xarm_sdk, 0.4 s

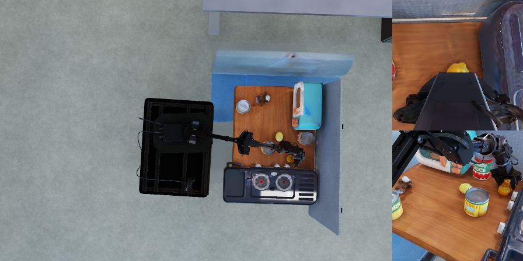R 515 -142 23, 30 -31 -90, -17 -95 27, 33. Camera -29 14 2020, 2 0 -100, 100 -1 2
arm.set_servo_cartesian([515.2, -141.5, 22.9, 163.4, -19.8, -4.1])
arm.set_gripper_position(575)

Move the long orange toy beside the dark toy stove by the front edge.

arm.set_servo_cartesian([454.5, -111.3, 121.5, 163.4, -21.9, -4.1])
arm.set_gripper_position(383)
